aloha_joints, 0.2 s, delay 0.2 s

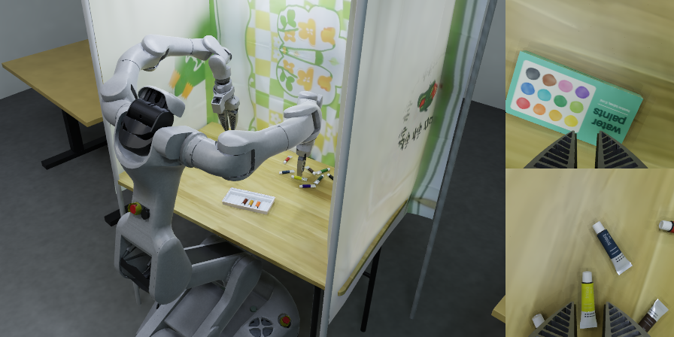R joints 20 -13 -111 -53 21 -14 63, 641 -41 45, 10 12 -99, 92 36 14, 25. L joints -38 39 132 -58 9 -52 -47, 619 315 112, 15 0 -99, -33 94 -4, 19. Camera -808 -994 1235, 64 53 -56, 64 -77 0
[-0.665, 0.682, 2.301, -1.012, 0.158, -0.905, -0.824, 0.15, 0.340, -0.222, -1.939, -0.928, 0.374, -0.247, 1.102, 0.21]

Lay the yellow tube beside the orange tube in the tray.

[-0.665, 0.682, 2.301, -1.012, 0.158, -0.905, -0.824, 0.16, 0.322, -0.191, -1.943, -0.898, 0.366, -0.232, 1.097, 0.21]
